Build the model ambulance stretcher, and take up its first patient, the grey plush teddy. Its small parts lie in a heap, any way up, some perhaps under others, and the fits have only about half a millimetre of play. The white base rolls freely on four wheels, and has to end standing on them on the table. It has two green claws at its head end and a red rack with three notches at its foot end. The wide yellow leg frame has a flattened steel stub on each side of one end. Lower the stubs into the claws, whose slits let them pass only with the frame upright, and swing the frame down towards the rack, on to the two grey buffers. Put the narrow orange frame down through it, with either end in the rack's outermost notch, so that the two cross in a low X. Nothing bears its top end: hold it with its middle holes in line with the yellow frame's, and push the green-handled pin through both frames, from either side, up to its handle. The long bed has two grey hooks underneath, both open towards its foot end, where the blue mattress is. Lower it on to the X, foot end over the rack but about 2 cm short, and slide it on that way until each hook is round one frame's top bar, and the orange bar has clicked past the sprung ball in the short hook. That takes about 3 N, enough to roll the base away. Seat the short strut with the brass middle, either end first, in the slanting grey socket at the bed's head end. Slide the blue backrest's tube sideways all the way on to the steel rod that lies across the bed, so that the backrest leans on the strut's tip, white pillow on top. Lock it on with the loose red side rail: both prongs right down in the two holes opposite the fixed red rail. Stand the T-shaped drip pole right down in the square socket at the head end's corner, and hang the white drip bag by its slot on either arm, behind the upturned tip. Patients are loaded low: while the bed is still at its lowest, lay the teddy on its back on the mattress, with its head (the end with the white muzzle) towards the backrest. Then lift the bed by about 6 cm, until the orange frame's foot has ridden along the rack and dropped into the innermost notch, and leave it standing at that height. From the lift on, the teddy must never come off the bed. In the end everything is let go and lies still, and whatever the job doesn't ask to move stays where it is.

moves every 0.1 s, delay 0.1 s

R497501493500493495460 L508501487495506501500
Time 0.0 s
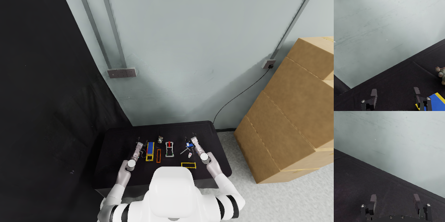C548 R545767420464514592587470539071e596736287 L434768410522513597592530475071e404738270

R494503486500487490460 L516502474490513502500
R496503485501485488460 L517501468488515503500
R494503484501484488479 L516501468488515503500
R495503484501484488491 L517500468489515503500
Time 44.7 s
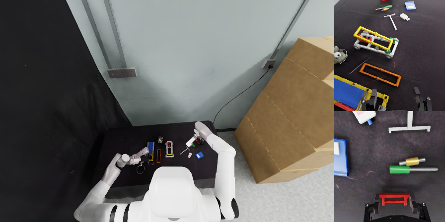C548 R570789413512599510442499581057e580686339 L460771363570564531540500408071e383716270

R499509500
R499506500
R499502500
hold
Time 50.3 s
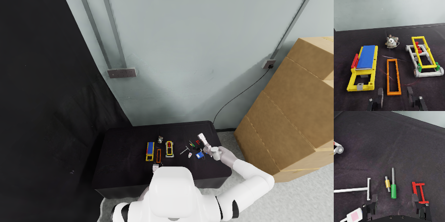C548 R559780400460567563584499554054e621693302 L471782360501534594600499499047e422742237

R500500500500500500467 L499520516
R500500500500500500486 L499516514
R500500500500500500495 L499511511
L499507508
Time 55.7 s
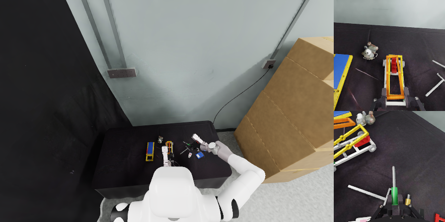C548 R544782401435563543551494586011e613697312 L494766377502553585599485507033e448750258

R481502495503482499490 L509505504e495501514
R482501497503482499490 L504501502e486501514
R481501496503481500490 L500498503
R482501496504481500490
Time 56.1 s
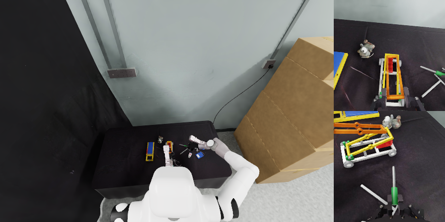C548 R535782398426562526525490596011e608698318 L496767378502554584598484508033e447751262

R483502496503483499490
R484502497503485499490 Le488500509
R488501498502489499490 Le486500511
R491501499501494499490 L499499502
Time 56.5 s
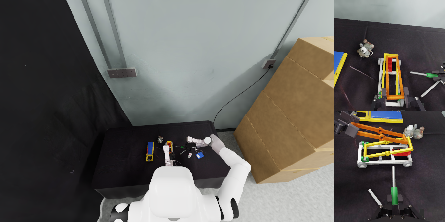C548 R529782396422562512504486599011e601700323 L496767379502554584598484507033e445751263

R492500500501497500490
R492501498500497500490e495506501
R493501498500497500490 Le488499509
R491500499500498500490 Le487499510
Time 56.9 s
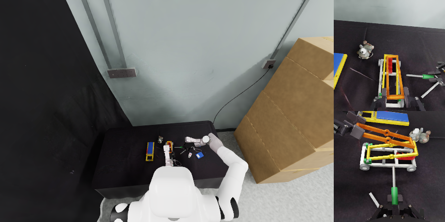C548 R526782396422562509500485599011e599702325 L497767378503554584598483508033e444751265

R492501499501498500490
R493501499
R497501500
hold
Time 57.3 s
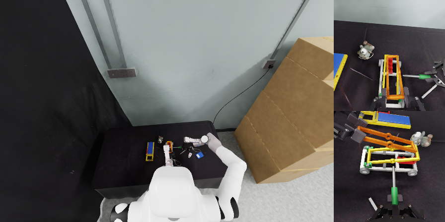C548 R524782396422561508498485599011e598702325 L497767379503554584598484507033e442750267

hold
hold
hold
hold
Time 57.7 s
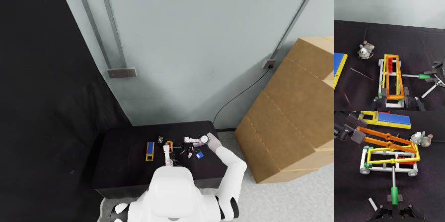C548 R523783396422562508498485599011e598702325 L497767379502554584598484507033e441750267

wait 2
L500504499500501499490
L500507499
L499508499
L500507499
L500504499
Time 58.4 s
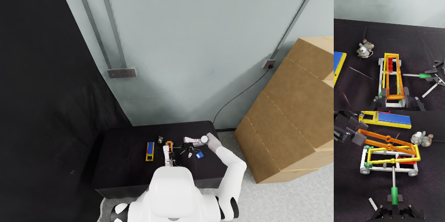C548 R523783396422562508498485599011e598702325 L496769379503553584598483507033e439750267

L500502499e493499505
L499501499e492499506
L498499501
L500501500500501505490
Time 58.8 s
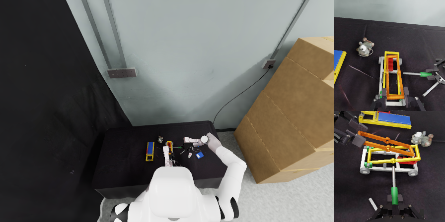C548 R523783396422562508498485599011e598702325 L496770378504554584598483506033e438750268

L500502500499502509490
L501503500499503511490
L502502501500503511490
L502506502500502507490
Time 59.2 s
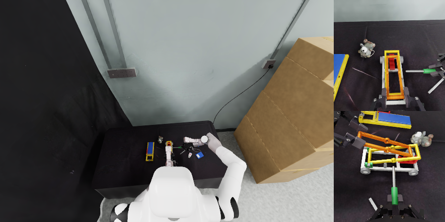C548 R523783396422562508498485599011e598702325 L496772378498555584600498503033e438750271

L502509503
L501509504
L501508505
L500507506
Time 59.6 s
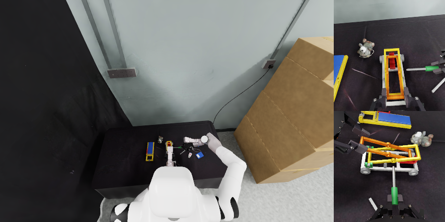C548 R523783396422562508498485599011e598702325 L496775380498555584600500503033e438750272

L500505506
L501502504
L501502504
L500503504
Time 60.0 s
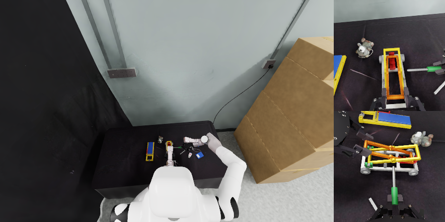C548 R523783396422562508498485599011e598702325 L496777381498555584600500502033e438750273

R498499500 L500503504
R497499499501499500490 L500502503
R495499499 L500501502
R495499500502500500490
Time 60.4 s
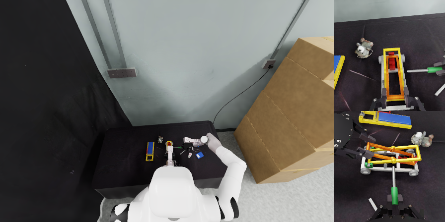C548 R523783396422562508497484599011e598702325 L496778382498554584600500502033e438749274

R496499500 Le497499504
Le497499504
R502501500
R502501500
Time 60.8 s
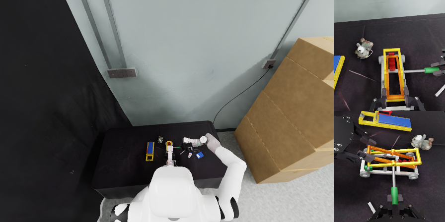C548 R521782396421561509497482598011e598702325 L496778382498554584600500502033e438749275

R502500500
hold
hold
hold
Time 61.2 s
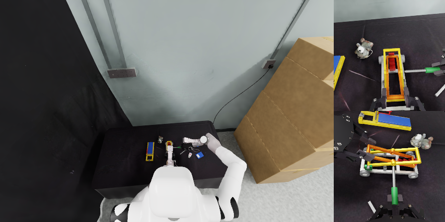C548 R522782396422561509498482598011e598702325 L496778382498554584600500502033e438749275

hold
R499500500 L500500501500499499490
R497500501499499500490
R496500501
R495500501
R496499500
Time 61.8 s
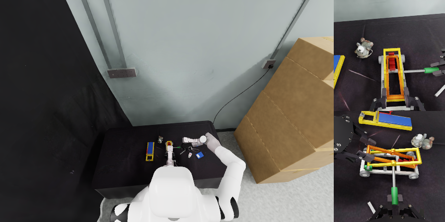C548 R521783396422562508497483599011e597702326 L496778382498555584600500503033e438749275

R496499500
R495499500
R494499500
R494499499
